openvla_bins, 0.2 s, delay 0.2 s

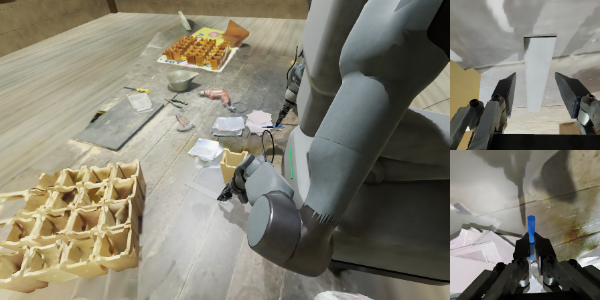R 286 -136 1137, -30 75 59, -42 45 -79, 7. L -17 200 914, -44 44 78, -50 61 -62, 47. Camera 809, 0 -71 -70

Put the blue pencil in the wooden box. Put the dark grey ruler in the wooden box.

128 128 128 128 128 128 0 128 132 130 128 128 128 121
